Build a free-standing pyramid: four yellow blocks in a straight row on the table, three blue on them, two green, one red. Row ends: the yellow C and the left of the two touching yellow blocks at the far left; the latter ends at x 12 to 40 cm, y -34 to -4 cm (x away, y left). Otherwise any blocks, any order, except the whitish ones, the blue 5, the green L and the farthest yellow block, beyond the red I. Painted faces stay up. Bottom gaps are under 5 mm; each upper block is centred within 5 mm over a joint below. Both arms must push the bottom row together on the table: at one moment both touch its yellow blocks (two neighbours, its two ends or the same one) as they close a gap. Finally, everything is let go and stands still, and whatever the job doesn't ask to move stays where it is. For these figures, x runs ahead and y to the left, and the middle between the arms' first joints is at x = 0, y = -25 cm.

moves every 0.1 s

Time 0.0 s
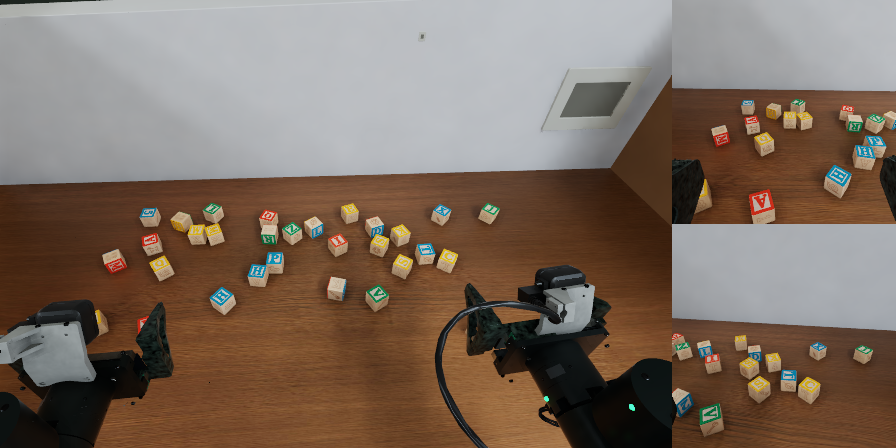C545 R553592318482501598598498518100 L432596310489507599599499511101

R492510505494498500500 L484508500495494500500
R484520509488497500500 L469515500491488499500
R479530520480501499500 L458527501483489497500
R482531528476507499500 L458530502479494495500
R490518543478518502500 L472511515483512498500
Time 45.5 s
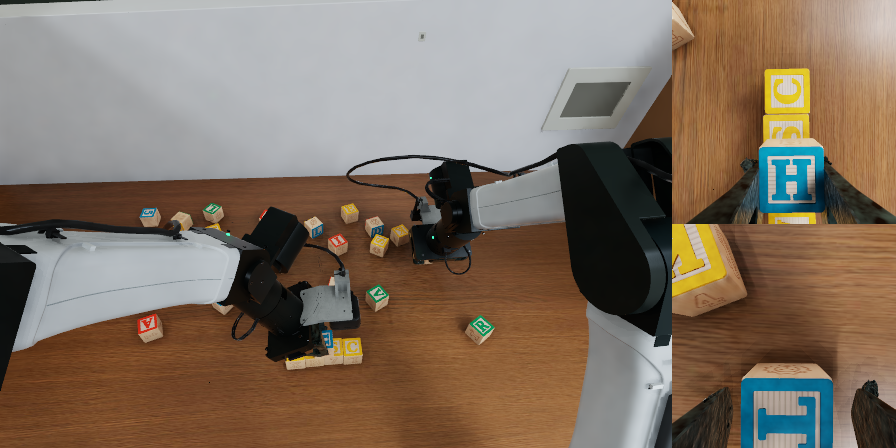C545 R546642371493588546599501513051 L497631316549587505508501400030

R500498501500500500468 L500500501501500500537
R499489503501500500486 L500492505502500499521
R499480505503500500491 L500484509504499498500
R499465507504500500491 L499474511505499497500
R498451509505500500491 L497466511506499497500
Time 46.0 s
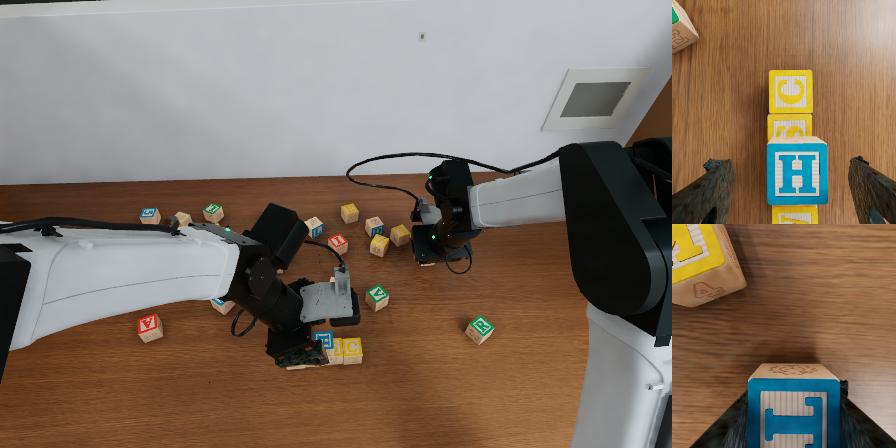C545 R546642369493590543599501513029 L496629317549587505509500400066

R494437503507494500490 L486458515507496497500
R489427498510488501490 L477452518508493496500
R478436481508477501490 L461464519505487498500
R468451469506468501490 L450477517501482499500
R461471457504461500490 L447491520500477500500
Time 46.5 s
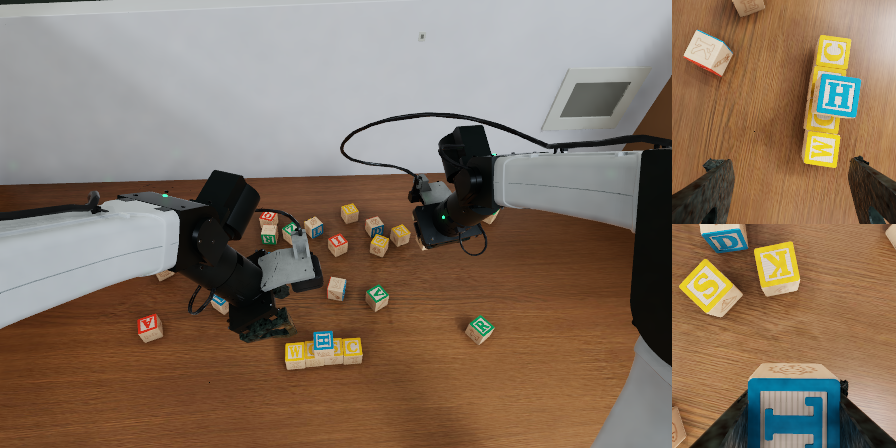C545 R540623363483588545594501533029 L481618324547587515527502404066

R459487448502458500490 L448498525500473499500
R458492447502457500490 L449504528501471499495
R458491448503457501490 L449509529501469499495
R458488449504456501490 L453516525499470499495
R458489448505456502490 L456524520496470499500
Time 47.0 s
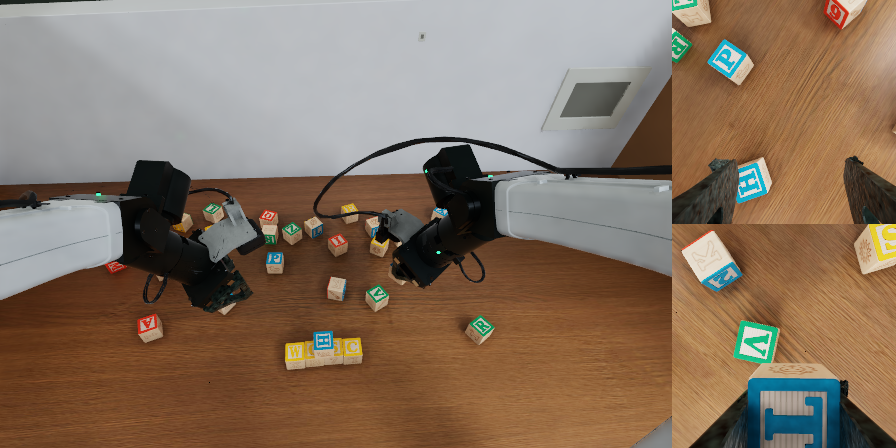C545 R525623342463588529565502576029 L460619339539584537562506422060

R458493448505456502490 L467531513495474499500
R458497446504456502490 L476532508496477499500
R460505450502458502490 L485527505497482499500
R463512454501460502490 L488523503498484500500
R472514466501466502490 L491514503500489500500
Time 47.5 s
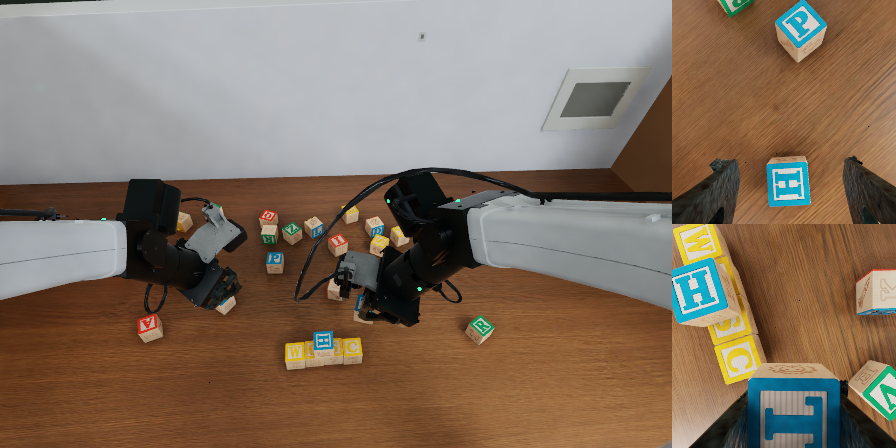C545 R510624325453588510521500598029 L453627345530584546579505439059

R479519475500471502490 L493508503501493500500
R485519484501479502490 L496506500500496500500
R486515489502485502490 L497507497
R490508492502491502490 L497507495
R495504492500494502490 L497507495
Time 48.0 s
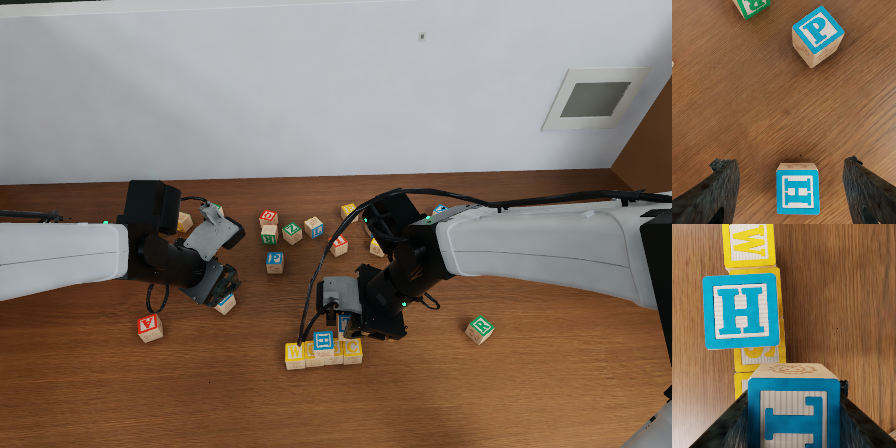C545 R503630321451587500495497600029 L452627347528582549582506444059

R499502492499497501490 L497507495
R499502493498497501490 L497507495
R499502493498498501490 L497506496
R499502494 L498504497
R499501494 L499502499
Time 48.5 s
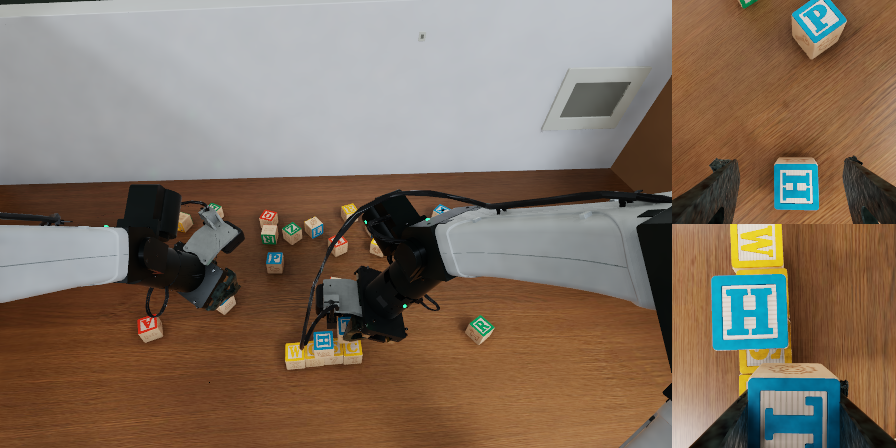C545 R503631320450587499494498600029 L451629346527583548583506444059

R499501496
R499500497
hold
hold
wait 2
R500501499 L498507498498500500500
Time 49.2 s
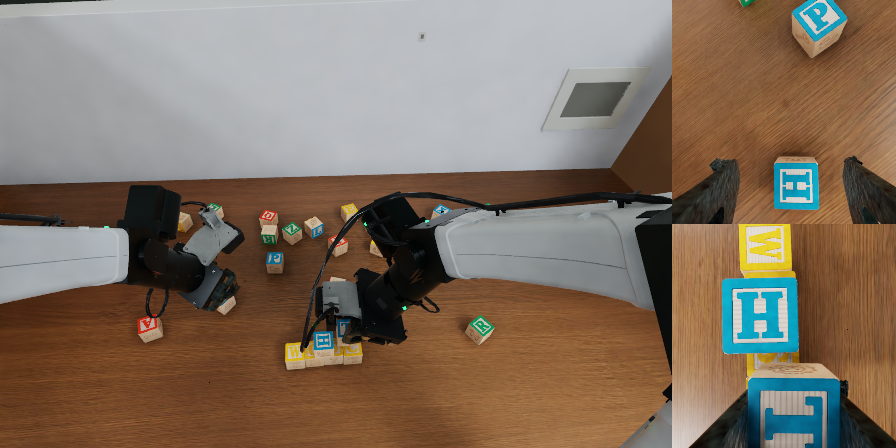C545 R502631319450586497493499600029 L451629346527583548583506444059

R499502498499499499490 L497514497496500500500
R499502497 L498519496494500500500
R498503497 L500520495494501500500
R498504497499498499490 L501517496495501500500
R498505497 L501514496496501500500
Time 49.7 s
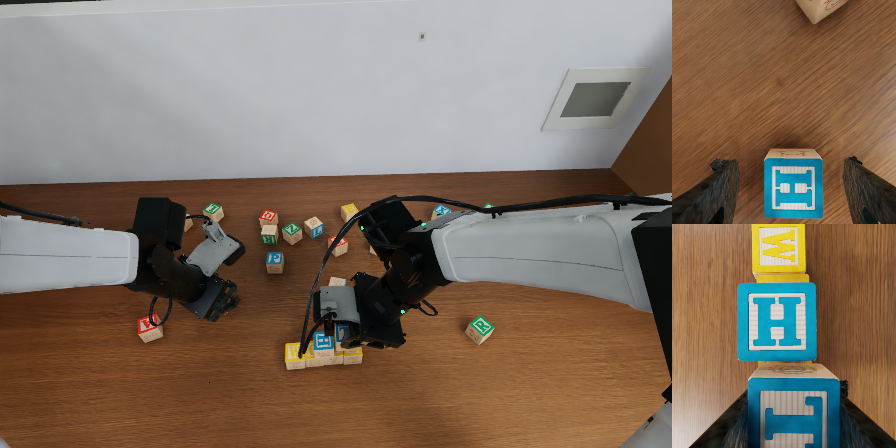C545 R502632317450587496491500600029 L450637344527587541583501445059

R498505497499498499490 L501508498
R498504497499499498490 L501503499
R499503498
R500503500
R501502502
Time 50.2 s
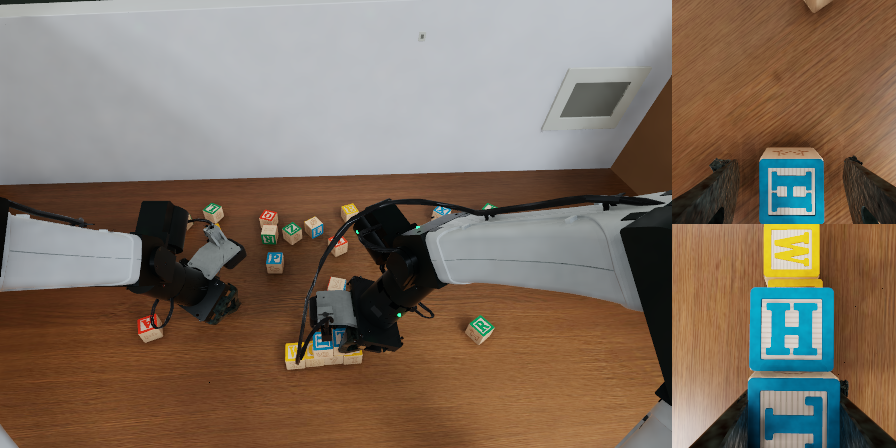C545 R501633316451587494489501599029 L450639344527588540583500445059

R501502502
R501501502
R501501502
R501501502
R501500503
R500500503
R500499502
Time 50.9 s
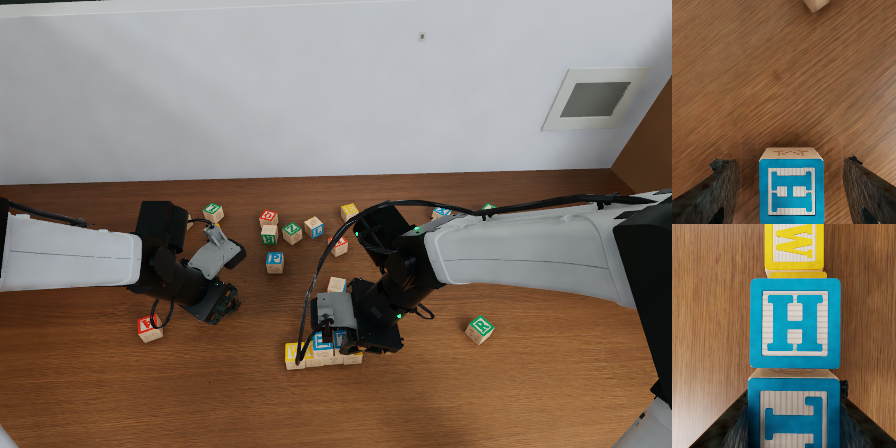C545 R501634316452588493489502599029 L450639344527588540583500444059

R499498502
R499498502
R499498502
R499497502
R498497502
R498497502
R498497503501500500490
R499498503
R499499502
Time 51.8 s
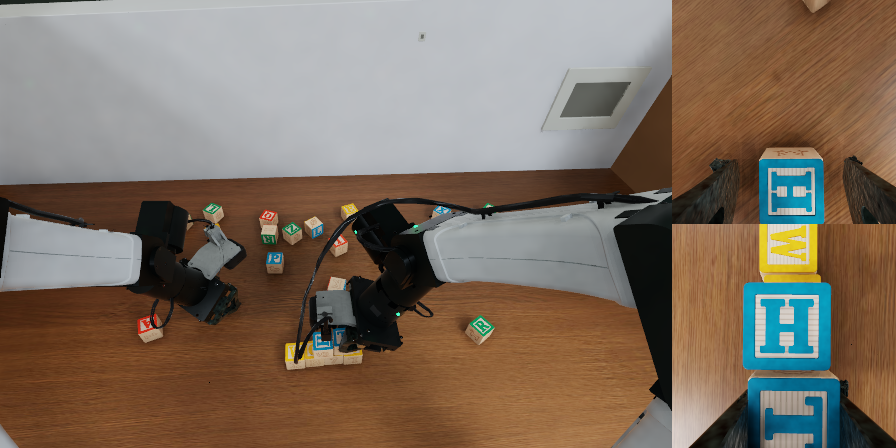C545 R501633316452588494489501599029 L450639344527588540583500444059

hold
hold
R500501500500500499537 L500499501500500500461
R500501500500500499537 L500498501500500500461
R501495502501500500520 L500488506503500500482
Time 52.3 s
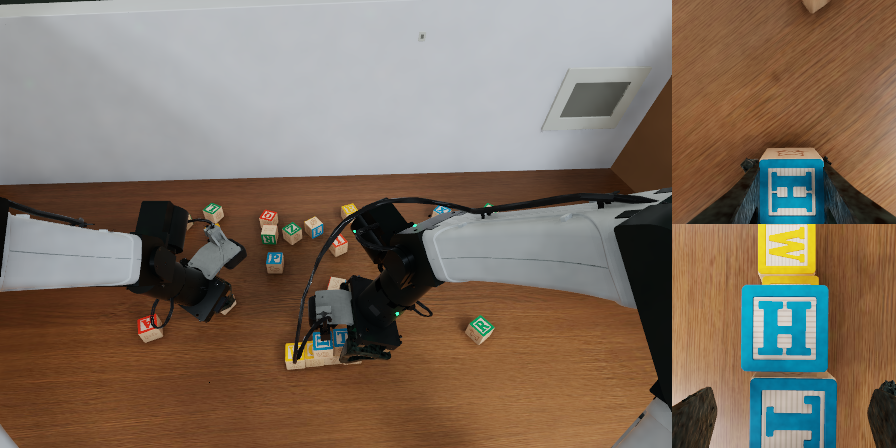C545 R501633316453588494489501599065 L450639344527588540583500444030

R502488504502501501500 L500478511506500500491
R505479506 L500463514508500500491
R506470507503501502500 L501447518510500500491
R513461522506499503500 L509433516512504500490
R519457537508497503500 L516428510512508500490
